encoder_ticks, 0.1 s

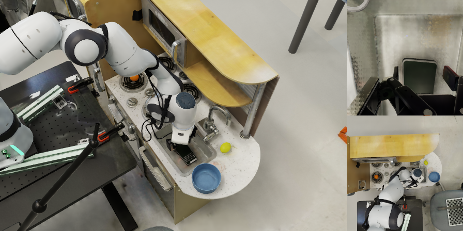R joints 5 76 -25 -87 53 149 35, 578 -206 26, -1 3 -100, 100 7 -1, 73. Camera 191 -794 1363, 28 46 -84, 86 -51 0
2106,2912,1765,1063,2656,3738,2444,73

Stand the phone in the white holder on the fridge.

2100,2928,1771,1079,2661,3743,2442,73
